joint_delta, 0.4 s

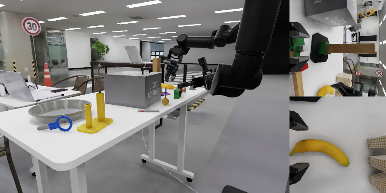R joints -61 -27 36 -48 -80 79 -36, 574 -301 66, 22 0 -98, -3 -100 -1, 71. L joints -10 1 -67 -87 20 5 72, 386 -107 74, 96 9 -28, 9 -100 -1, 41. Camera -48 826 240, 59 -78 -23, -80 -60 0

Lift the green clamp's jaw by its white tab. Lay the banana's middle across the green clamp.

R491526590568589430639499 L472499487531523477501499
